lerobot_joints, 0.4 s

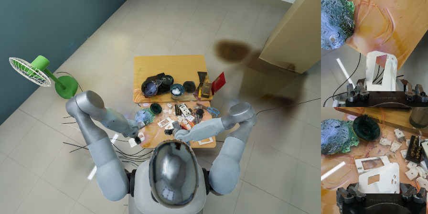R joints 22 57 -100 119 114 7 58, 375 -52 100, 46 17 -87, 36 -93 1, 87. L joints -55 -66 135 -118 -110 19 -14, 295 206 94, 0 0 -100, -84 -54 0, 66. Camera 4 32 1358, 40 -1 -92, -2 -100 0
{"right_j1.pos": 22.4, "right_j2.pos": 57.4, "right_j3.pos": -99.9, "right_j4.pos": 119.4, "right_j5.pos": 114.3, "right_j6.pos": 6.8, "right_j7.pos": 57.8, "right_grip.pos": 84, "left_j1.pos": -54.8, "left_j2.pos": -66.4, "left_j3.pos": 134.8, "left_j4.pos": -118.2, "left_j5.pos": -110.1, "left_j6.pos": 19.4, "left_j7.pos": -14.4, "left_grip.pos": 64}

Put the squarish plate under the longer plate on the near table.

{"right_j1.pos": 16.3, "right_j2.pos": 62.2, "right_j3.pos": -101.3, "right_j4.pos": 119.9, "right_j5.pos": 106.6, "right_j6.pos": 11.3, "right_j7.pos": 61.6, "right_grip.pos": 72, "left_j1.pos": -54.8, "left_j2.pos": -66.4, "left_j3.pos": 134.8, "left_j4.pos": -118.2, "left_j5.pos": -110.1, "left_j6.pos": 19.4, "left_j7.pos": -14.4, "left_grip.pos": 51}
